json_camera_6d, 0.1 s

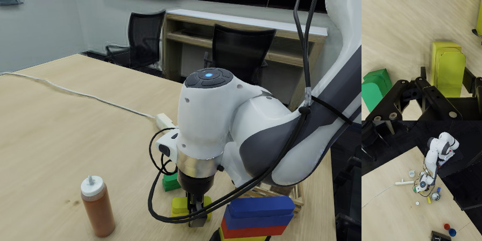R 26 219 503, -4 82 57, 10 57 -82, 56. Camera 485, 5 -82 -57
{"arm": {"position": [0.026, 0.219, 0.503], "rotation": [0.994, -0.021, 0.105, 0.098, 0.567, -0.818], "gripper": 0.056}}

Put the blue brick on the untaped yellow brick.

{"arm": {"position": [0.027, 0.215, 0.501], "rotation": [0.994, -0.021, 0.104, 0.097, 0.567, -0.818], "gripper": 0.055}}
